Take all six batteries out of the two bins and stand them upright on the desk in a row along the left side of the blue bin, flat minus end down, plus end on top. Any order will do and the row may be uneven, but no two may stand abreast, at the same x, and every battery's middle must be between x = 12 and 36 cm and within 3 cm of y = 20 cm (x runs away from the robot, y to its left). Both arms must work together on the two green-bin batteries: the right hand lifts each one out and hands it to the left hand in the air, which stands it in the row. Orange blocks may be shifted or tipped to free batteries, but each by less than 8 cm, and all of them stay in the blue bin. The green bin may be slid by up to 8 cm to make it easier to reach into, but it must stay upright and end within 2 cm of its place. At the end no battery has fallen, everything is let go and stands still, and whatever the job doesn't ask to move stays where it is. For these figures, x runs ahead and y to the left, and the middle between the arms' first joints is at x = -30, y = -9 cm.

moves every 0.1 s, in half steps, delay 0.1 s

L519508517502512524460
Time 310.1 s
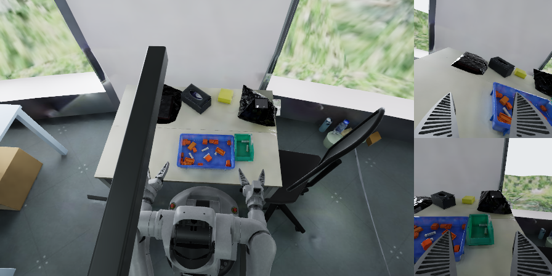C559 R563789370507535593600500492119e530750210 L432791378506536593595469505116e436751215

L538514532503522546460
L559516548506534564460e363562555
L568520556507540574460e345570586
L574524555507544578462
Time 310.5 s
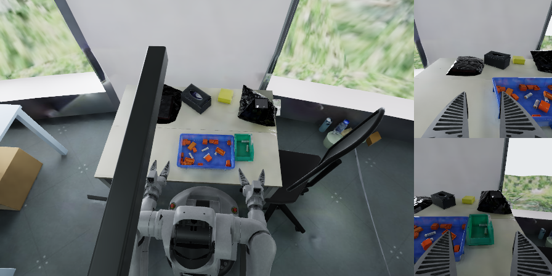C559 R563789370507535593600500492119e530750210 L439795385508537593599505489055e420758223

L568524556509546580484
L560524552509546578500
L557524550509548578500
L551520549509548576500
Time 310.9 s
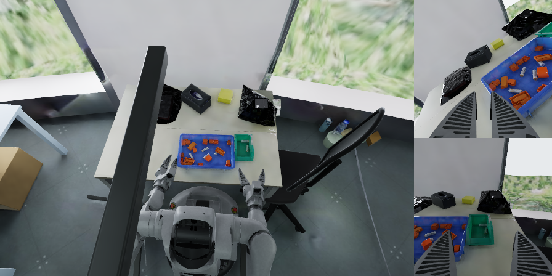C559 R563789370507535593600500492119e530750210 L453801395517540590573556462028e393767249

L545518549509548576500
L541514549509552578500
L536510554511554577500
L534504558513556575500e463430647
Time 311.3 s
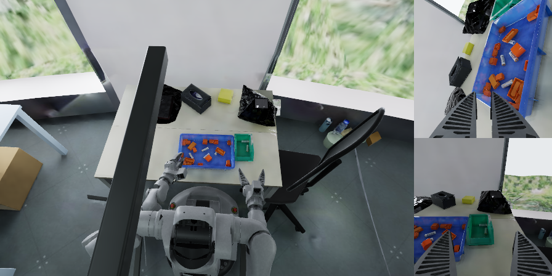C559 R563789370507535593600500492119e530750210 L465807401527548583516583447028e376762283

L536502558513558573500e480434620
L540504554513562571500
L538502554513564569500
L537502552510570567500
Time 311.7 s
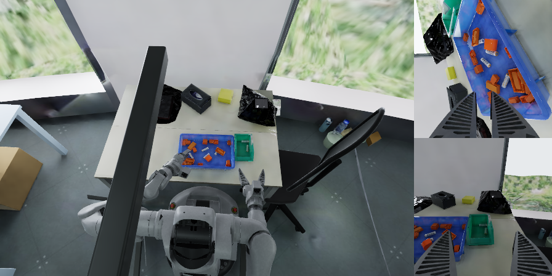C559 R563789370507535593600500492119e530750210 L474812409534560573452577459028e372749308

L539502552510574565500
L535502550510572559500
L537500546508570554500
L537500544507572550500
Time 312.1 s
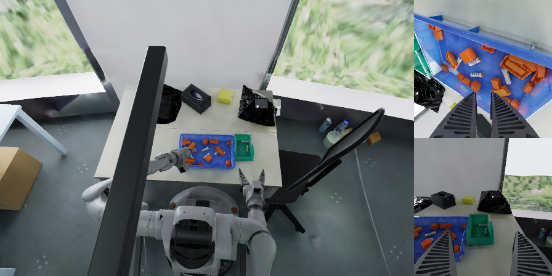C559 R563789370507535593600500492119e530750210 L481818415538574556411546498028e376742325

L539498542507574546500
L537500542505574542500
L537502538504574538500e589458602
L532504532504568532500e586450587
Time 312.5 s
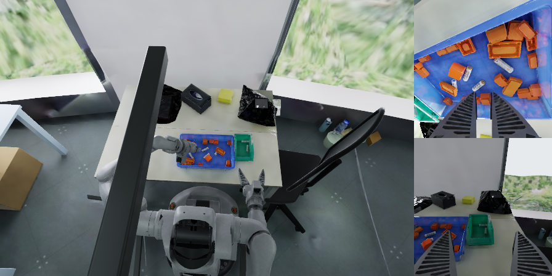C559 R563789370507535593600500492119e530750210 L488822421537585538414516547028e389735345

L531510518500562526500
L523506517499554522500
L521506513499550518500e571416551
L521510515499540514500e565424540
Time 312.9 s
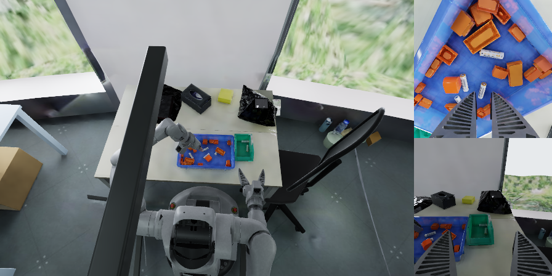C559 R563789370507535593600500492119e530750210 L492828422533592521440503580028e404725359

L522500535505530508500
L521506521502518504500
L517508511502508500500
L509504507
